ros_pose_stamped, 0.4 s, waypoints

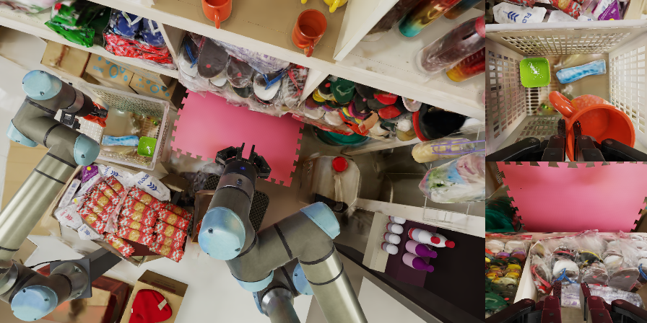R 444 -274 508, 55 -22 -81, 37 93 0, 22. L 644 237 204, 0 0 -100, 35 94 0, 9. Camera 373 -228 1202, 6 -5 -100, -8 -100 4
right_pose: {position: {x: 0.4445, y: -0.2738, z: 0.5076}, orientation: {x: 0.180, y: 0.933, z: -0.058, w: 0.306}}
right_gripper: {position: 0.0221}
left_pose: {position: {x: 0.6443, y: 0.2371, z: 0.2044}, orientation: {x: 0.176, y: 0.984, z: 0.002, w: 0.001}}
left_gripper: {position: 0.0090}

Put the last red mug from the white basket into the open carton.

right_pose: {position: {x: 0.5196, y: -0.3234, z: 0.6421}, orientation: {x: 0.167, y: 0.936, z: -0.056, w: 0.304}}
right_gripper: {position: 0.0270}
left_pose: {position: {x: 0.5139, y: 0.1248, z: 0.2199}, orientation: {x: 0.364, y: 0.931, z: 0.010, w: 0.009}}
left_gripper: {position: 0.0000}
